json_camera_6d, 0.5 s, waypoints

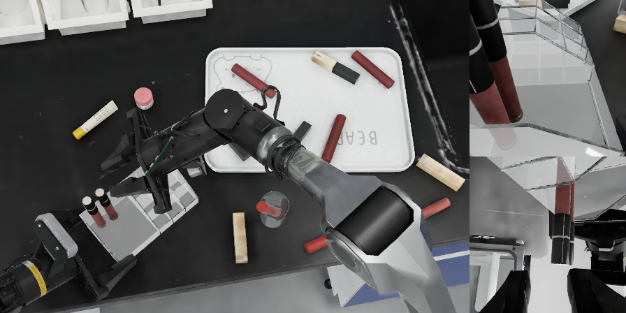R -181 32 899, -83 41 39, 32 91 -28, 25. L -210 133 973, 68 -38 62, 66 68 -32, 93. Camera 968, 0 -41 -91
{"right": {"position": [-0.181, 0.032, 0.899], "rotation": [0.467, 0.106, 0.878, 0.317, 0.907, -0.278], "gripper": 0.025}, "left": {"position": [-0.210, 0.133, 0.973], "rotation": [0.304, -0.631, -0.714, 0.663, 0.678, -0.317], "gripper": 0.093}}

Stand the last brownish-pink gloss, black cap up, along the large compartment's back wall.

{"right": {"position": [-0.125, -0.020, 0.931], "rotation": [0.434, -0.526, 0.731, 0.573, 0.788, 0.227], "gripper": 0.029}, "left": {"position": [-0.210, 0.133, 0.973], "rotation": [0.303, -0.632, -0.714, 0.664, 0.677, -0.317], "gripper": 0.083}}
